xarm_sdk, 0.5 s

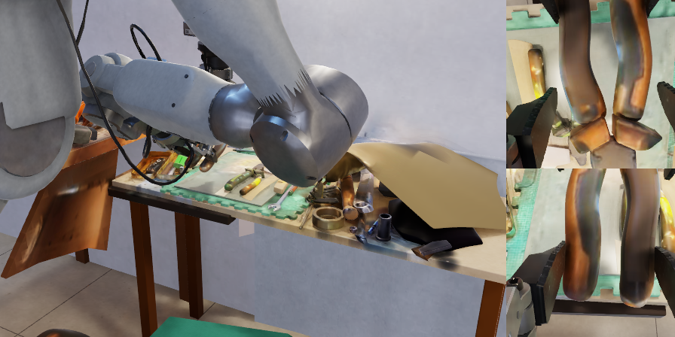R 434 -3 95, 76 0 -66, 0 -100 1, 56. L 486 -5 118, 3 4 -100, 2 100 4, 62. Camera -412 -573 474, 82 44 -37, 48 -88 0
right.set_servo_cartesian([433.7, -3.5, 94.7, 179.4, -49.1, 0.7])
right.set_gripper_position(476)
left.set_servo_cartesian([486.3, -5.3, 118.2, 177.5, 1.4, 178.7])
left.set_gripper_position(523)

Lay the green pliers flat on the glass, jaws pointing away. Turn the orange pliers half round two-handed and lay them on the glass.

right.set_servo_cartesian([433.1, -2.6, 97.2, 179.8, -49.2, 0.4])
right.set_gripper_position(130)
left.set_servo_cartesian([491.2, -4.5, 120.4, 177.7, 2.1, 179.7])
left.set_gripper_position(561)
